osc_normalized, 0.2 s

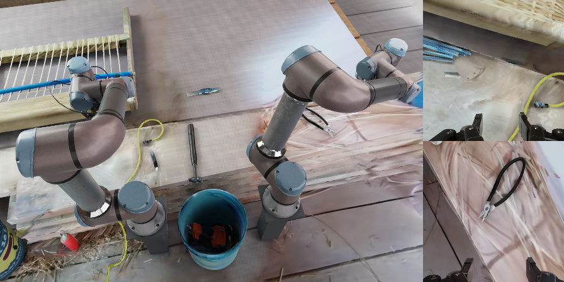R 355 -721 259, 0 0 -100, 91 -42 0, 68. L 423 435 250, 0 0 -100, 36 -93 0, 49. Camera -491 78 1363, 55 -7 -83, -13 -99 0

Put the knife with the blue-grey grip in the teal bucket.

[0.319, 0.206, -0.057, 0.001, 0.001, 0.079, -0.55, 0.000, 0.000, 0.000, 0.000, 0.000, 0.000, -0.15]
